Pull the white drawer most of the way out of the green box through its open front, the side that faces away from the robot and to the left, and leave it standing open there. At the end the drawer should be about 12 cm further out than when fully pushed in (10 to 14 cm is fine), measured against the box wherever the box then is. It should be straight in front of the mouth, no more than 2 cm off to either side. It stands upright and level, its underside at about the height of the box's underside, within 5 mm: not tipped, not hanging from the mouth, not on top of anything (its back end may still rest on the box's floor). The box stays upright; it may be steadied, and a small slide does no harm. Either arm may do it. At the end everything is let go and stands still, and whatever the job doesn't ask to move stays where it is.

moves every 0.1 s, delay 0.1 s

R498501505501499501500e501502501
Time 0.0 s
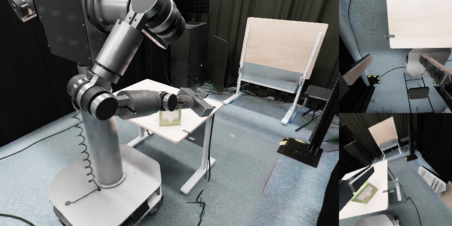C531 R545617474558537572566531431077e454572382 L376620626497600499577502437077e324573607

R494502519503497502500e506508505 L498500500
R486503538505495505500e511515511 L498500500
R477503556507492507500e517521516
R468502571509488507500e523525521
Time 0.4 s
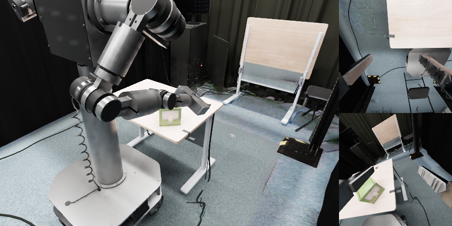C531 R540619486552536578566540437077e457575385 L376620626497600499577502437077e324573607

R458499582509484508500e528528527
R447495589508481509500e533529533
R436492590507479508500e537528539
R427492586504476505500e540525544
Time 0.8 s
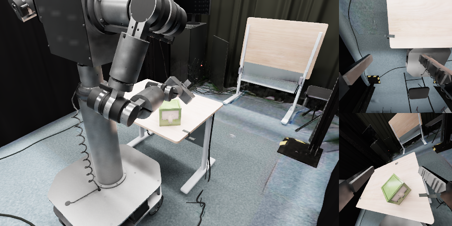C531 R519618521526531591572557460077e469586397 L376620626497600499577502437077e324573607

R422494578501474502500e543520548
R421499566498474499500e545515551
R425507552495474495500e546508553
R436518538492475491500e546502554
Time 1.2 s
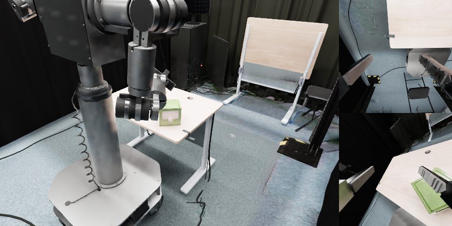C531 R484618552489532594580560489077e486594417 L376620626497600499577502437077e324573607

R451528527489478487500e544495553
R471537518487482483500e542489552
R493543511487486480500e540484548
R516544507487489477500e536480544
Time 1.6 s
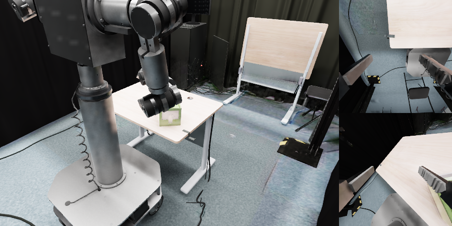C531 R465631562469552580590543507077e504592439 L376620626497600499577502437077e324573607

R535541506488493476500e532478540
R548535506490497477500e529476535
R556527506491499479500e525477530
R558518506492500481500e520479525
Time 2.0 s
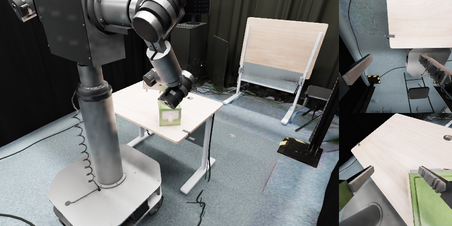C531 R478648563483573566598514510077e516583455 L376620626497600499577502437077e324573607

R553511505495501484500e515482519
R542505504497502488500e511486513
R527501503498501493500e507491508
R512499503499500497500e503496504
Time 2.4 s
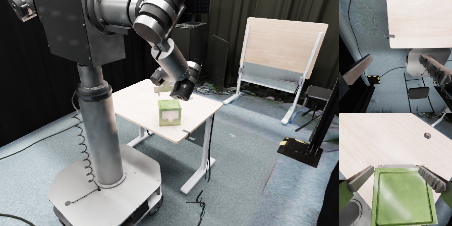C531 R496653564498580561600495509077e522577462 L376620626497600499577502437077e324573607

R506499502
R504499501
R504499501
R504499501
R504499501
R503499501
R502499501
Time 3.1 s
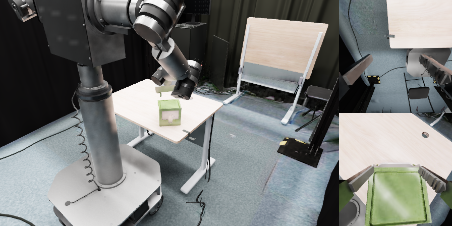C531 R498654565500580560599494508077e522576463 L376620626497600499577502437077e324573607

hold
hold
hold
R495503502499500500477
R490505504498499501477
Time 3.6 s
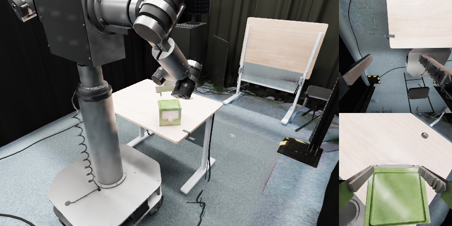C531 R498654565500580560599493508070e522576463 L376620626497600499577502437077e324573607

R487505506498499502492
R488506506498499502500
R488506505498498502500
R491504504
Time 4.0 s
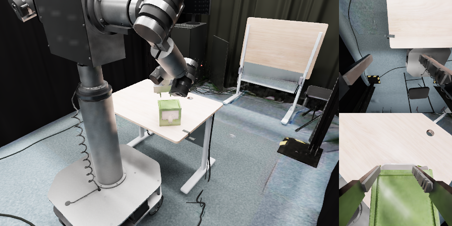C531 R494656567498582557599496510055e518575467 L376620626497600499577502437077e324573607

R492503504499500501500
R491504504498499501500
R491504504
R492503503499500501500
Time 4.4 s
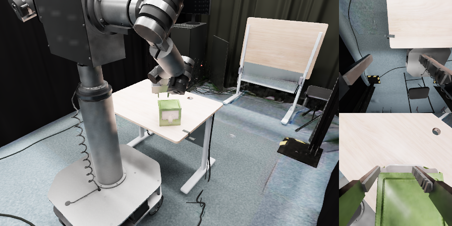C531 R490658568496583555599497512055e515574470 L376620626497600499577502437077e324573607

R492503502498500502500
R493503503
R494503503499499501500
R495502502
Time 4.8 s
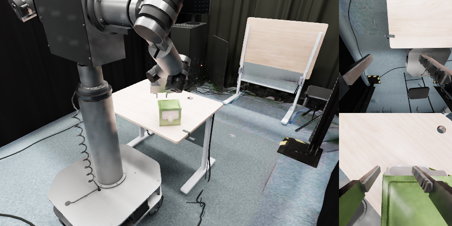C531 R487660569494584553599499512055e512573473 L376620626497600499577502437077e324573607

R496502502
R495502502499500501500e497494508
R497501502e500493507
R500501502
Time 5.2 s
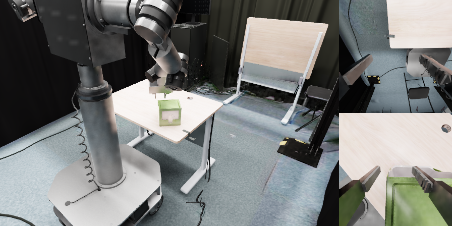C531 R486661570493585552599500513055e510571475 L376620626497600499577502437077e324573607

R500503501
R499503502
R499502502
R499502501
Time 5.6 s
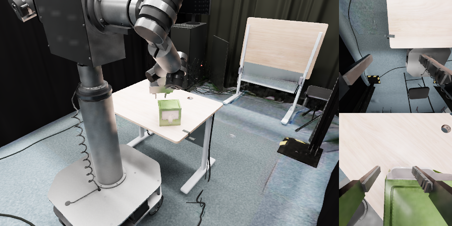C531 R486661571493585552599500513055e509570476 L376620626497600499577502437077e324573607

R500503501
R500502501
R499502501
R499502501
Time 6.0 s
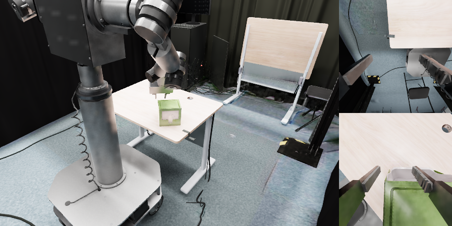C531 R486662572493585552599500513055e507570477 L376620626497600499577502437077e324573607

R499502501e500496504
R500502501e500495505
R501502502
R500502501
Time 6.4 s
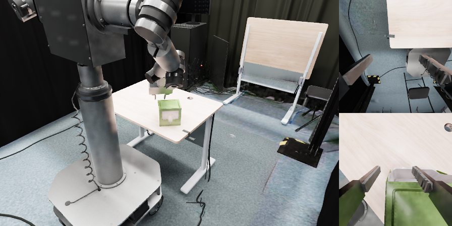C531 R485663572493585552599501513055e506569478 L376620626497600499577502437077e324573607

R499502501
hold
hold
hold
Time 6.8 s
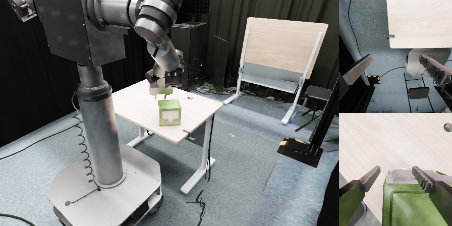C531 R486664572493585552599500513055e505569479 L376620626497600499577502437077e324573607

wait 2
R498502499499500500495
R496502498499499499495
R495502498499500500490
R496502499499500500490
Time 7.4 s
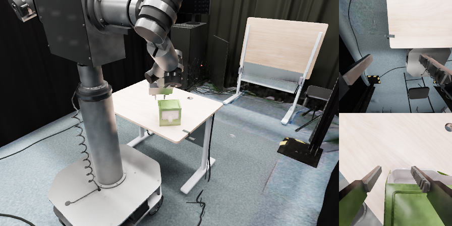C531 R485664572493585552599500513048e504569479 L376620626497600499577502437077e324573607

R496502499499500500490
R496501499499500500490
R497501499499500500490e501495505
R498501499499500500490e502494505
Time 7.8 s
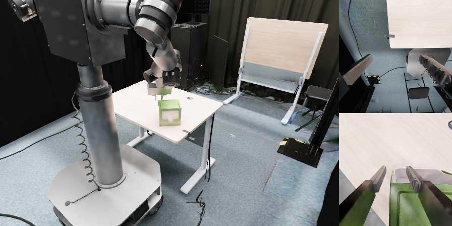C531 R483665571493586550599500513033e502569480 L376620626497600499577502437077e324573607

R499500500500499499492
R498501499
R498501499
R499501499499500500500
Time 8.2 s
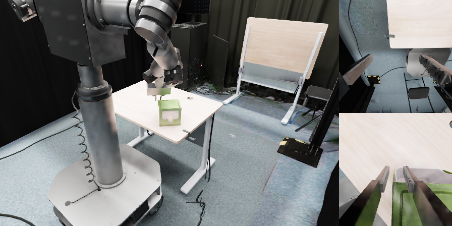C531 R482665571493586550599500514024e502568481 L376620626497600499577502437077e324573607

R499501499498500500495
R499501499499500500495
R500502498499501500493
R501502498498500500494e499494506
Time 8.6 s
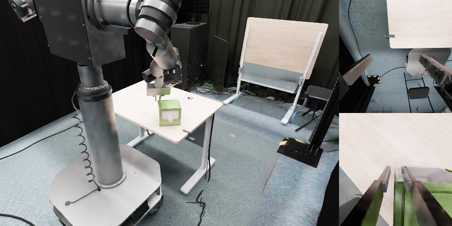C531 R482666570493587548599500514018e501567481 L376620626497600499577502437077e324573607

R500502498e499493507
R501501499
R501501499499500500500
R500500500499500500495
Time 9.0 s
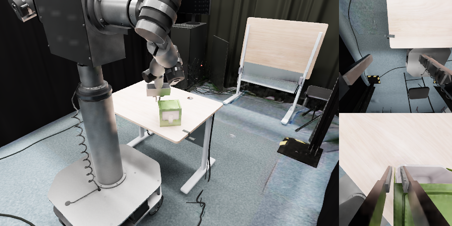C531 R482667569493588546599500514014e501566483 L376620626497600499577502437077e324573607

R500500500500501500495
R500500500500500500494
R500500500500500500495
R500500500500501500496
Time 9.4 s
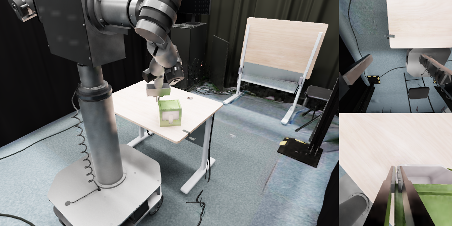C531 R481667569493588546599501514003e500566483 L376620626497600499577502437077e324573607

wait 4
R500500500500500500505
hold
hold
hold
R499499504507500501500
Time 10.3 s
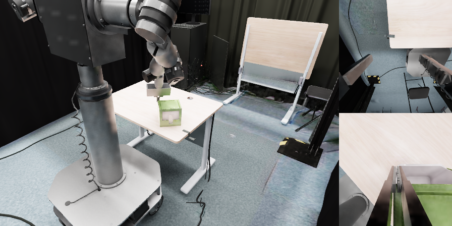C531 R482667570493588546599500514002e501566482 L376620626497600499577502437077e324573607

R499498509515500502500
R500499510515498501500
R499500511513498501500
R497500512509499501500
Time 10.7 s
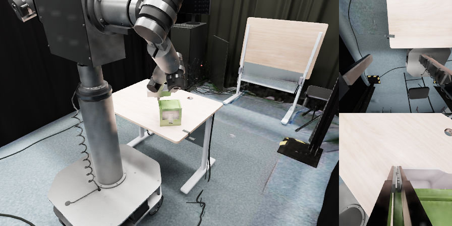C531 R482666574492578562599500513002e504572476 L376620626497600499577502437077e324573607

R496501512505499501500
R496500509
R497499503501500500514
R499499500501500500514
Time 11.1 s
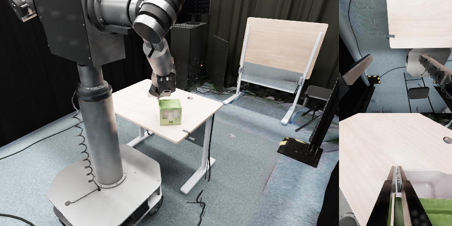C531 R481666578491574567599500514006e496575475 L376620626497600499577502437077e324573607

R500500500500500500505
hold
hold
hold
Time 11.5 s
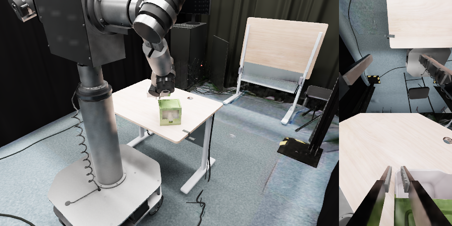C531 R481666578491574567599500513016e496575475 L376620626497600499577502437077e324573607

R500500494497500500500
R501500487494500499500
R506500486493501498500
R505501486493500499500
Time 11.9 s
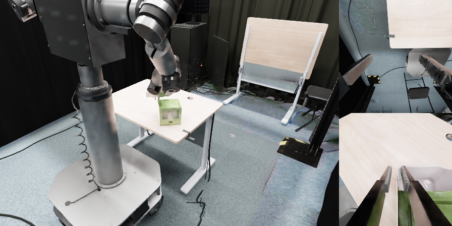C531 R480666574491577563599501514016e502574475 L376620626497600499577502437077e324573607

R504501488494500499500
R503501494497501499495
R501501498499500500495e504495504
R500501499500500500493e504495504
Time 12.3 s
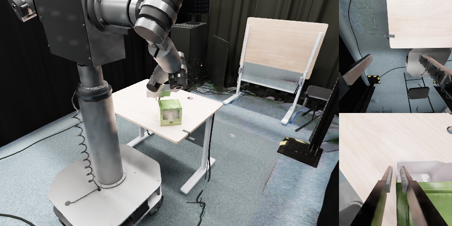C531 R481666571492581558599501514012e507571477 L376620626497600499577502437077e324573607

R502501499500500500494
R501500499500499500495
hold
hold
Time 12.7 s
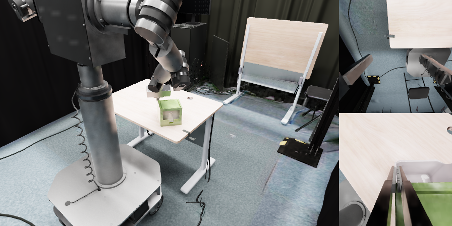C531 R481666571491581558599500514002e508570478 L376620626497600499577502437077e324573607

hold
hold
R500499503503500500505
R499498506507501501500
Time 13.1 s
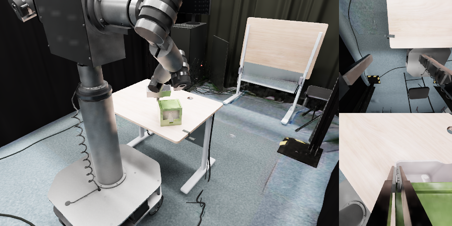C531 R482666571491581559599500514002e508570477 L376620626497600499577502437077e324573607

R498500507507500501500
R498501507505499500500
R498500505503499500500
R497499505
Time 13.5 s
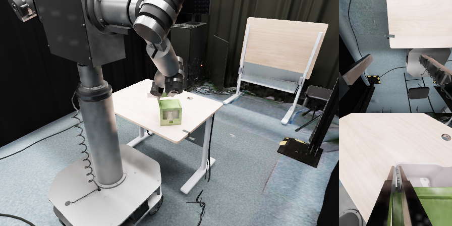C531 R482666574491575565599500513002e505575473 L376620626497600499577502437077e324573607

R499499506502500500500
R498499507
R497501504
R498500502501499500514
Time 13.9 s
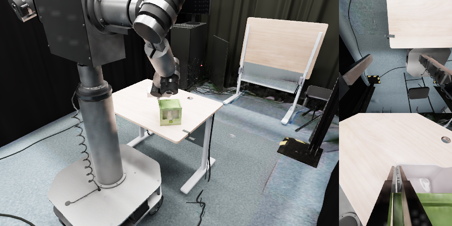C531 R482666576491574567599500513002e501576473 L376620626497600499577502437077e324573607

R499500500500499500514
R499500499500500500505
hold
hold
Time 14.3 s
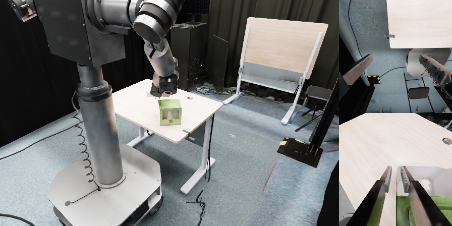C531 R481665577490573567599501513016e500575473 L376620626497600499577502437077e324573607

hold
R501500498498500500500
R501500496
R503500496498500499500
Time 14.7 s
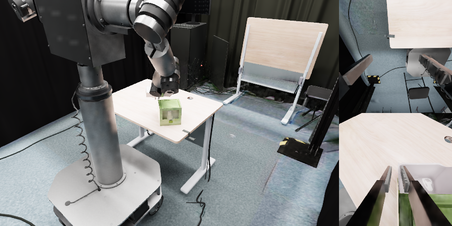C531 R480665576490574566599501513016e501575474 L376620626497600499577502437077e324573607

R501501495497500499500e510493506
R501500497
R502499497498500500500
R501500497
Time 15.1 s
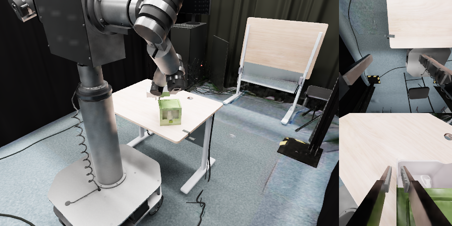C531 R481666574491577563599501513016e505573476 L376620626497600499577502437077e324573607

R502500498498500499500
R500500498
R500499499
R500500498499500500500
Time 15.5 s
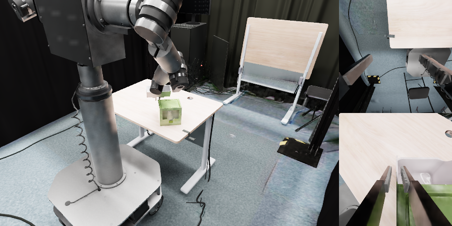C531 R481666573491578561599501513016e506571477 L376620626497600499577502437077e324573607

R500500497
R501499498498500500500
R501500498e503494505
R500500498
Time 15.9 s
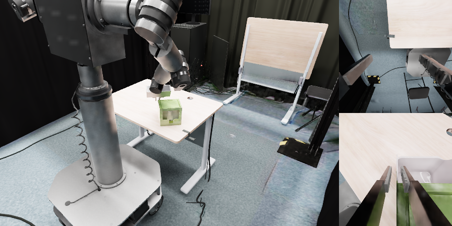C531 R481666572491580560599501514016e507570478 L376620626497600499577502437077e324573607

R500500498499500499500
R500500497498500500500
hold
R500499500500500500495
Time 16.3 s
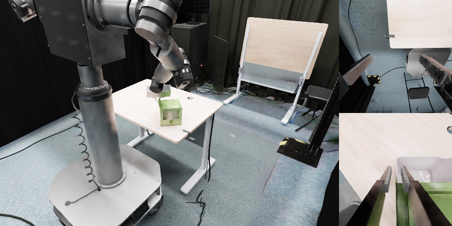C531 R481666571491581558599501514016e508568479 L376620626497600499577502437077e324573607

R500499500500500500495
R499499500500500500493
R499499501500500500494
R500500501500500500495
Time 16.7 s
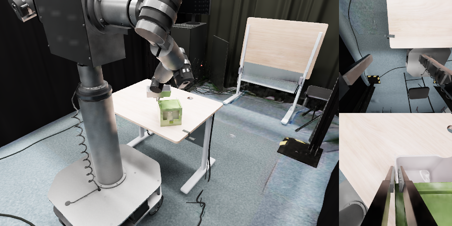C531 R481666570491581558599501514005e509568479 L376620626497600499577502437077e324573607

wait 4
R500500500500500500505
hold
hold
hold
R499499503503500500490
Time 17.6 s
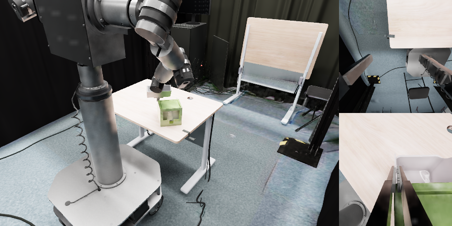C531 R482666571491581558599501514002e509568479 L376620626497600499577502437077e324573607

R499498506507500501498
R499499507507500501498
R499500508506500501499
R498500510504500501499
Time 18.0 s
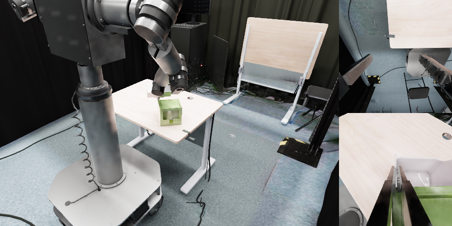C531 R482665574492576565599500513002e506573475 L376620626497600499577502437077e324573607

R496501510503499500499
R497500506502500500514
R497500501500500500514
R500500500500500500505
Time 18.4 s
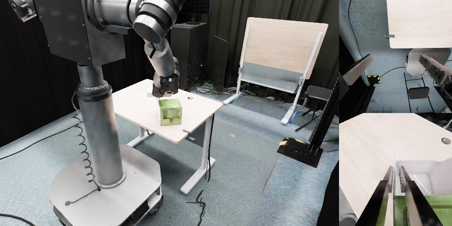C531 R481666577491573567599500513012e500575474 L376620626497600499577502437077e324573607

hold
hold
hold
R501501494496500500500
